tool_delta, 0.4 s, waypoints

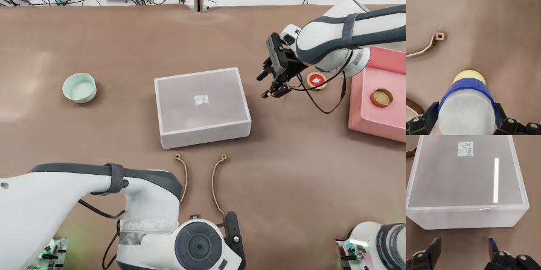R 196 744 474, -49 87 -8, -16 0 99, 64. L -15 756 -19, 0 100 0, 14 0 -99, 73. Camera 867, 0 93 37, 100 0 0

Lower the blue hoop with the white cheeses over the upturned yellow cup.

R500500500500500500501 L499498514500500500499
